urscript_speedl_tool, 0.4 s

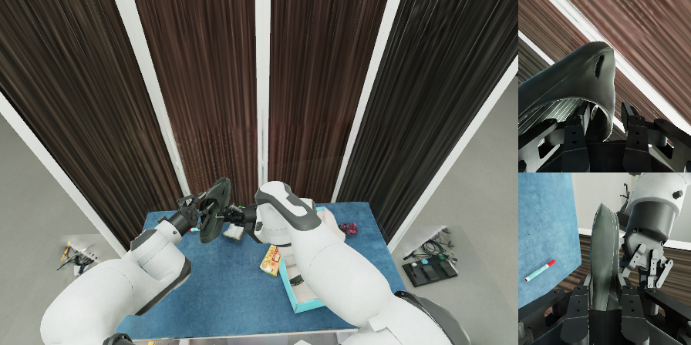R -138 785 528, -88 41 22, -42 -91 -1, 25. L -208 771 592, 58 5 81, -54 -72 43, 38. Camera 1154, -1 73 69, 100 2 0

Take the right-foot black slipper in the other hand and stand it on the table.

speedl(in_tool([0.000, 0.000, 0.000, 0.00, 0.00, 0.00]), a=5) # right
rq_move(255) # right
speedl(in_tool([0.001, 0.001, 0.027, 0.00, 0.00, 0.01]), a=5) # left
rq_move(142) # left
